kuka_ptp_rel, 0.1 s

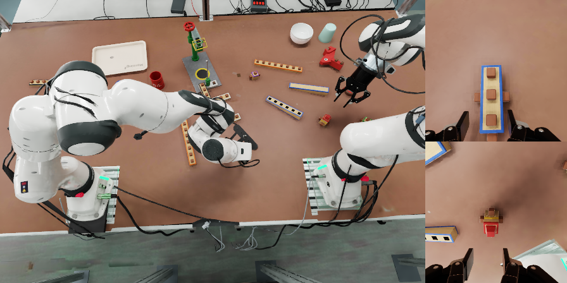R joints -9 -12 -10 -154 11 116 18, 276 -569 140, -34 33 -88, -69 -72 0, 43. L joints -81 33 3 -117 65 168 -88, 112 -126 36, 30 -38 -87, -80 -60 -1, 54. Camera -257 11 1030, 39 -1 -92, -5 -100 -1

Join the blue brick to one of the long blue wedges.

R: GRIP(42.1)
L: PTP_REL {A1 0.04, A2 0.03, A3 -0.02, A4 0.01, A5 0.09, A6 0.01, A7 -0.08}
L: GRIP(54.4)
